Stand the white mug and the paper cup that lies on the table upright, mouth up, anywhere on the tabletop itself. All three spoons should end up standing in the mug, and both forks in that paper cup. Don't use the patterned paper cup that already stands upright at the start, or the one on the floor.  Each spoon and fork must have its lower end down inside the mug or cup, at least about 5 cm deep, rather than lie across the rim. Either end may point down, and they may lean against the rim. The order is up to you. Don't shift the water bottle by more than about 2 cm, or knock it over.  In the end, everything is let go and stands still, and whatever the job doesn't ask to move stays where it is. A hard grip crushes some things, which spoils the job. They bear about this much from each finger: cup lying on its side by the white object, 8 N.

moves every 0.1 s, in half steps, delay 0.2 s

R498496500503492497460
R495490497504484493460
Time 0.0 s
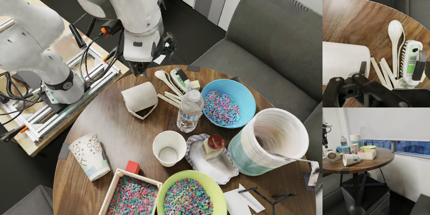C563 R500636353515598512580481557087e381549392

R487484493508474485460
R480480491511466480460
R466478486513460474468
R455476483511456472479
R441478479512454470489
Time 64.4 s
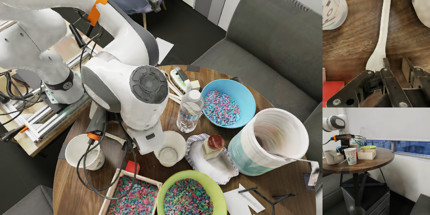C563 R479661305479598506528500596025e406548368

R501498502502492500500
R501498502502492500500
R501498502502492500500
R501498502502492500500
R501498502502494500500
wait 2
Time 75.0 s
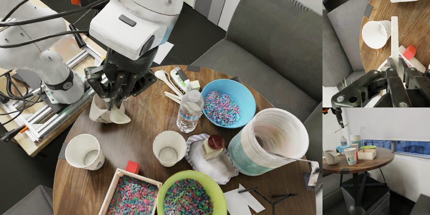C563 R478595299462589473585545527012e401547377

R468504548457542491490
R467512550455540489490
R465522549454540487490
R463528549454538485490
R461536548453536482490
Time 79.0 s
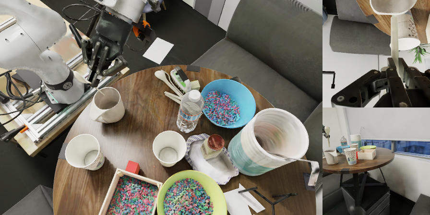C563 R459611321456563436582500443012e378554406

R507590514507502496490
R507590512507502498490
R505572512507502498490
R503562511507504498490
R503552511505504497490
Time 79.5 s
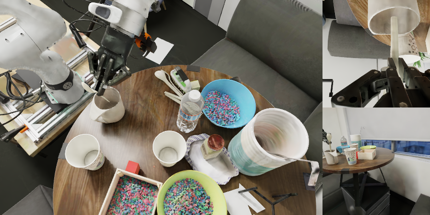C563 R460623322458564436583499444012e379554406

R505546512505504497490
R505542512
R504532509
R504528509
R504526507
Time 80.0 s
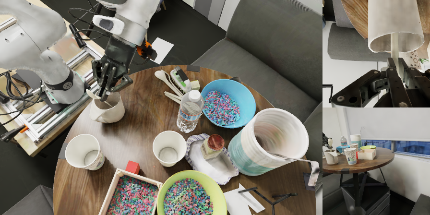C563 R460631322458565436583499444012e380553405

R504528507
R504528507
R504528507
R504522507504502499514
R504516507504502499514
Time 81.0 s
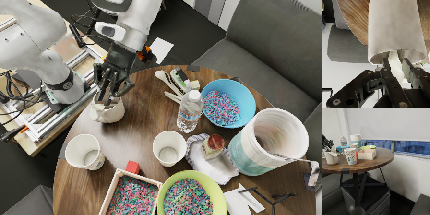C563 R460636322458565437583499444026e382552404

R504508507
R502508507
R503506505
R503502503
hold
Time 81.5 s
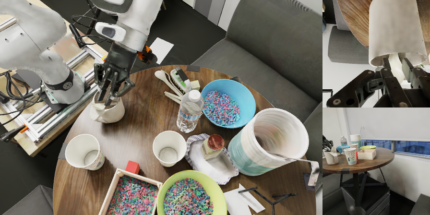C563 R460637323458566438583500444025e382552404

hold
R503498503
R503498503
hold
hold
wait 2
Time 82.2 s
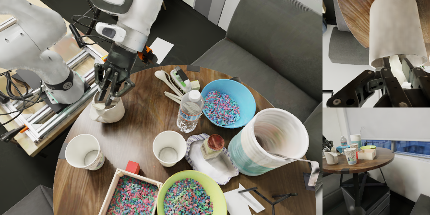C563 R460637323458566438582500443025e382552404

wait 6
R503484511
R511470521
R520454534503498503500
R527442542507494506500
R529446542517484508492
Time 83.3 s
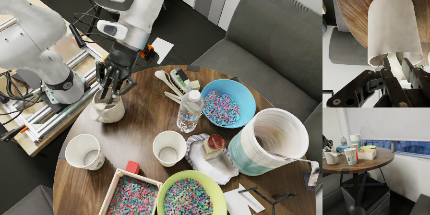C563 R462635324458567439582499443025e383552403

R529454540524476512492
R528468536531468516494
R528480529537464517500
R531490526539460518500
R537498526539458518500
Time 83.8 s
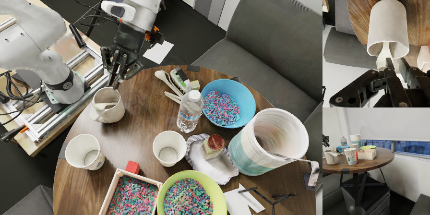C563 R468628332462571441588508453017e382552403

R543508527539456516500
R551514527538454513500
R558520525538454512500
R562524524536452511500
R565528522536450511500
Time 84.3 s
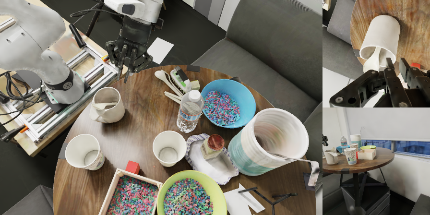C563 R475628337468580449595525479017e382551399

R567532523535450509500
R567536523533448508500
R567538523533448506500
R565538522532448506500
R563538522530448503500
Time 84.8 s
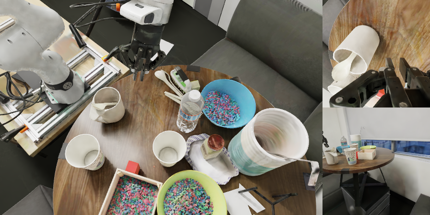C563 R486633341476588459594531513017e387549392

R559540519528446503500
R557540518528446503500
R553542517526444502500
R548540516525446500500
R534530511519460498500
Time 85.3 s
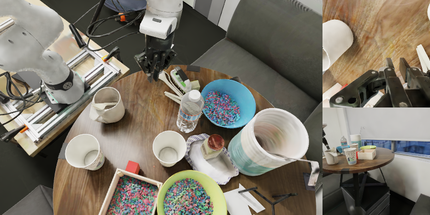C563 R497640345485594469584528546017e391548387

R527526509515462498500
R523524508515462498500
R518524509513462497500
R515526508513464497500
R508528508511464497500
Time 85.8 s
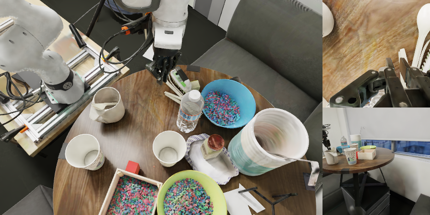C563 R504644346492597478570521568017e395547384

R506528508511464497500
R502524507509472496500
R501522506509472496500
R499522506510470494500
R497518505505476495500
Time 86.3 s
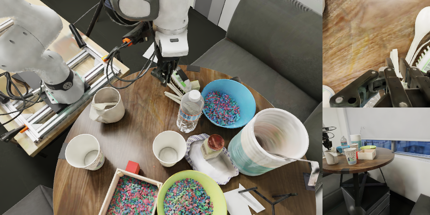C563 R506648347497599484557515581017e396547382

R495514505503484497500
R493510504501490496500
R492508506501492496500
R493508504500494498500
R491508504500494498500
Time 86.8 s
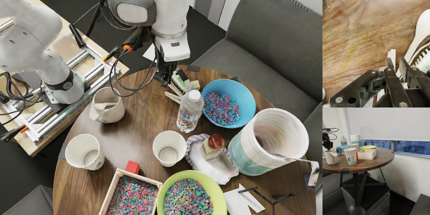C563 R507649347499599486550512586017e396547381

R491506504500494498500
R491506504500494498500
R493506504500494498500
R493506504
R493506504
R493506504
R491506504
R493506504
R491504502
R494500501
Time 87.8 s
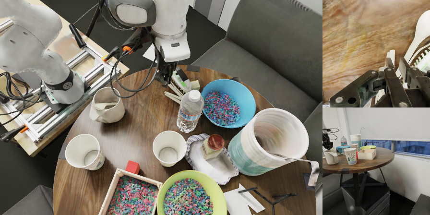C563 R507650347500599487548512587017e396547381

R494500501
R494498501
R494498501
R494510501
R494522501
R494534501
R494540499
R497538497
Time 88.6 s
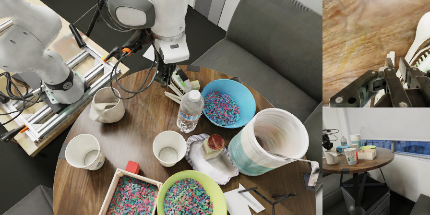C563 R507651348500599487548511587017e396547381

R499534498
R499528496
R499526494
R499522494
R499522494
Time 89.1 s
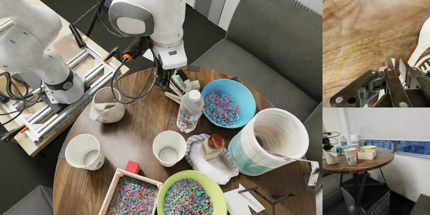C563 R506657348501599488547510588017e397547380

R498522491
R498520491
R498514491
R498510491
R498506491
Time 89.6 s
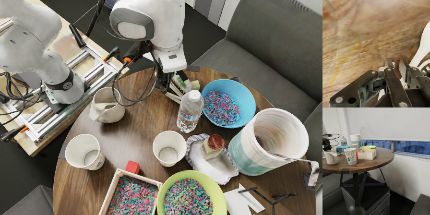C563 R506660348501599489547510588017e399547379

R498504491
R498504491
R498504491
R498504491
R498502493
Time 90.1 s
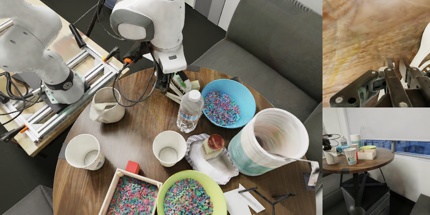C563 R506661348501599488547510588017e399547379

R499502496
R499502498
hold
hold
hold
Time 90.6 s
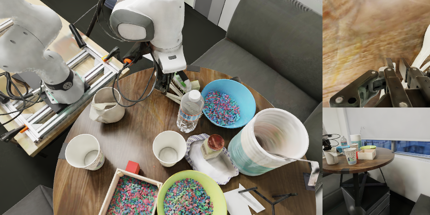C563 R506661347501599487547511588017e399547379

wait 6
R499496498
R499490498
R499480498
R497470497
R497462495
R495454495
R496458499
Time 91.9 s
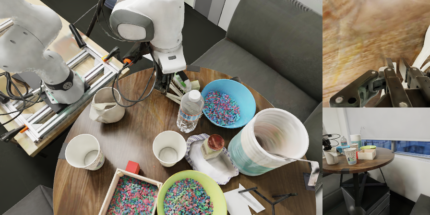C563 R506661347501599487548511587017e399547379

R496464501
R495470503
R497474503
R497476503
R497476503
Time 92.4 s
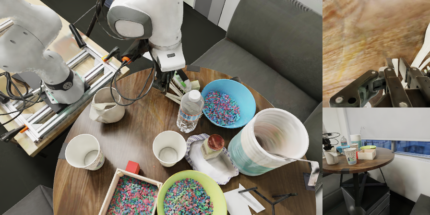C563 R506658346502599486548511587017e397547380

R497476503
R497476503
R499478504
R499486504
R501494504
R501500506
R501504506
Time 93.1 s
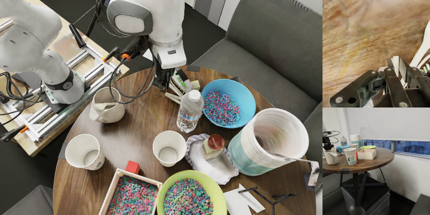C563 R506655346501599485548512587017e396547381

R501504506
R501504506
R501504506
R501504506
R501504506
R501504504
R501504502
hold
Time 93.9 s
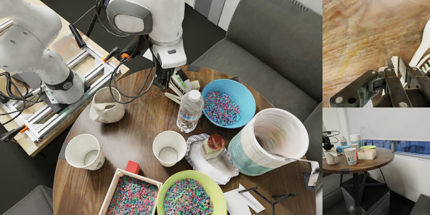C563 R506655346501599486547512587017e396547381

hold
hold
hold
hold
hold
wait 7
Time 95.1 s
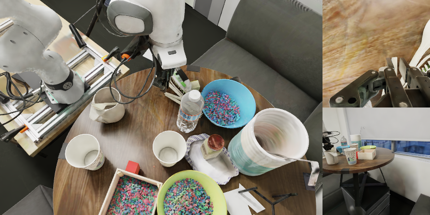C563 R506655346500599487547511587017e396547380

R502506500500498498500
R504512499
R504520499500496498500
R505524497
R505524497501494496500
R505524497
R503524495
R501520494
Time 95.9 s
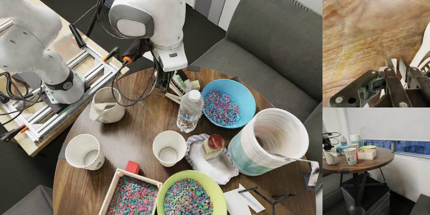C563 R506658347500599488545511588017e398547380

R499518494
R499516494
R499512494
R499508494
R500506492
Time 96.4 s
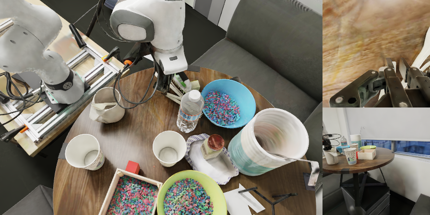C563 R507661347501599488545510589017e399547379

R500504492
R498504493
R498504493
R498504493
R498504493
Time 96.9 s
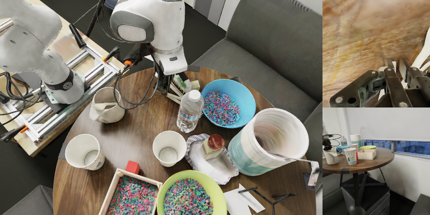C563 R507661347501599488545510589017e399547379

R498504493
R498504493
R495504495
R495504495
R495504497
R495504497
R495506497498500501483
R495506497498500501483
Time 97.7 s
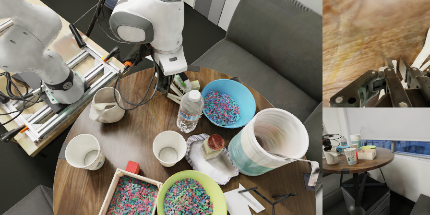C563 R507661347502599488545510589017e399547379

R495506497498500501485
R495504497498500501490
R495504497498500501490
R495504497498500501490
R495504497
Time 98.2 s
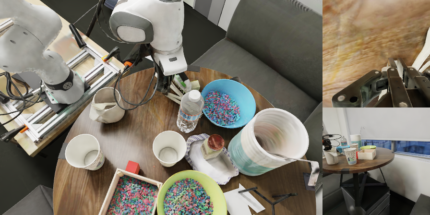C563 R507661346502599488545510589009e399547379

R495504497
R495504497
R495504497
R494504499
R494504499
R496504499
R496504499
R496504501
R495504497
R491504494500498500490
R489504487500494500490
R488504483500492500490
R485504478501490502490
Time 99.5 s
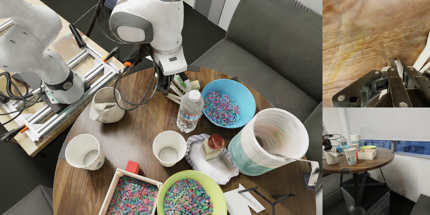C563 R507661346503599487544511589009e399547379

R485502478501490502490
R486500480501492502490
R487496486501494502490
R487488493
R488480497502502500490
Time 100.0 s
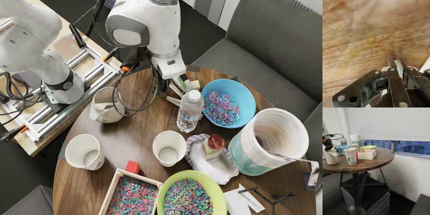C563 R506661343503599487539511591009e398547379

R483470502
R480458505
R479452511502504500490
R478446515
R484454515
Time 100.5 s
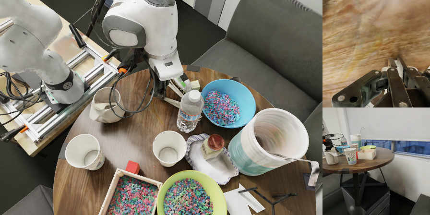C563 R503660341503599487540511591009e396547380

R490464516
R494472515
R498478516
R500478516
R500478516
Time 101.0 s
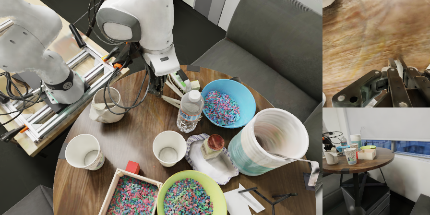C563 R501657341503599485540512591009e392547382

R500478516
R500478516
R500478516
R501478515
R502478515
R505482512
R506486510
R506490508
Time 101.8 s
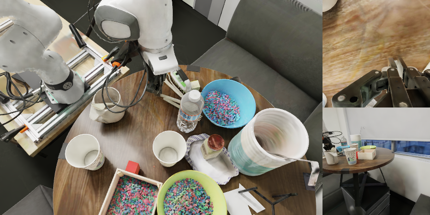C563 R500655342503599486541511590009e391547382

R506492508
R506492508
R506492508
R507492506
R507492504
R506494501
R504498501
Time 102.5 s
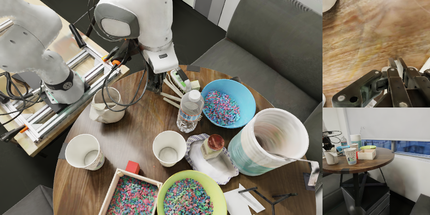C563 R500654343503599487541511591009e391547382

hold
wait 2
R491492502500500502490
R482484506499498504490
R474470506494494509490
R469460507491488512490
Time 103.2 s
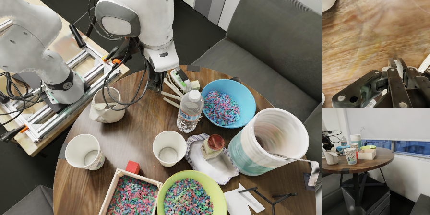C563 R500654343502599488541511591009e390547383

R470450497485480521490
R473446485479474528490
R477438476475470535490
R480434470474468537490
R480428464475466541490
